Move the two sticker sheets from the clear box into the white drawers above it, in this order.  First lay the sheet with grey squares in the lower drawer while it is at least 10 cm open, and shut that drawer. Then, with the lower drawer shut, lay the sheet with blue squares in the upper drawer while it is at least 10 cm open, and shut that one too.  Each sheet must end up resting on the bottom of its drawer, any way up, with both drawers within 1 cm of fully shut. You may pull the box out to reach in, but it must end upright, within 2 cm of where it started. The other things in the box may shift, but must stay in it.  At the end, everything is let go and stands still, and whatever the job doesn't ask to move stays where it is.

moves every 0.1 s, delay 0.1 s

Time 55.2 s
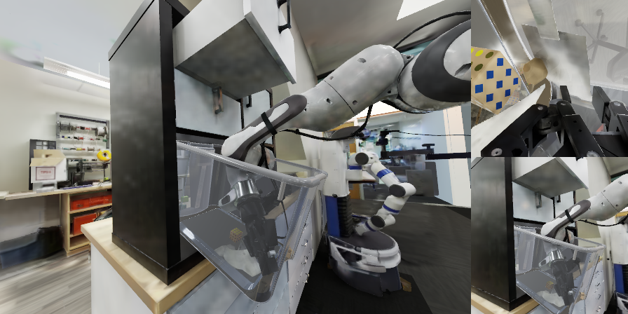C496 R521565336519576438541436435030e595469311

R497503501
R497503501
R497503501
R497503501
R497503501
R499503502
R500503502
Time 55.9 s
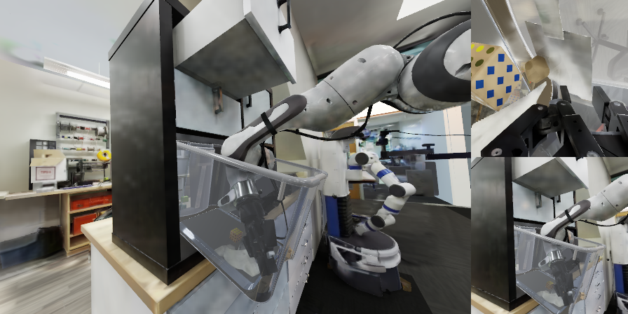C496 R520565336519576438541437435030e595469311

R500503502
R500503502
R500503502
R500503502
R500502502
R500502502
R500502502
R500502502
R500502502
R498501502500495505500
R495500503500490511500
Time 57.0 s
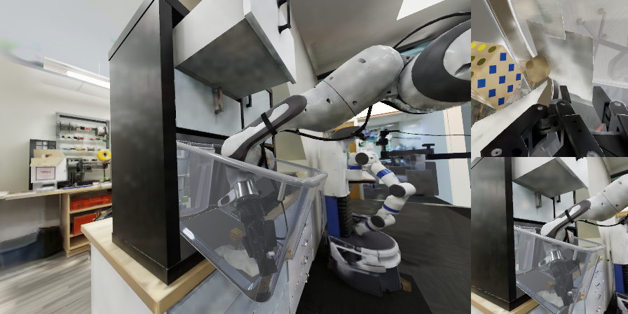C496 R520565336518576438543437435031e595469311

R492499503499485515500
R491498504500482518500
R492499504501482520500
R494499504502482521500
